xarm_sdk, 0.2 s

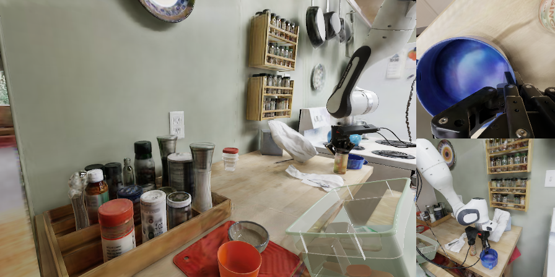R 329 -283 30, -4 -8 -100, 64 76 -9, 4. Camera 51 773 310, 74 -65 -19, -66 -75 1
arm.set_servo_cartesian([328.6, -282.7, 30.5, -175.0, 1.0, 140.2])
arm.set_gripper_position(41)

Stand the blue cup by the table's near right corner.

arm.set_servo_cartesian([328.9, -282.9, 30.6, -175.0, 1.0, 139.9])
arm.set_gripper_position(248)
